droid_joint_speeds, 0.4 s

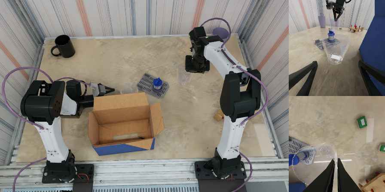R joints 11 114 96 -59 3 16, 428 -236 114, 23 -1 -97, -10 -99 -2, 7. L joints -3 113 32 47 71 28, 321 132 63, 23 -95 -20, -97 -25 8, 90. Camera -169 -2 936, 50 0 -87, -2 -100 -1

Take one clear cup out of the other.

[0.00, 0.01, -0.13, 0.10, -0.01, 0.01, 1.00, 0.02, -0.10, -0.02, -0.16, -0.03, 0.06, 0.00]
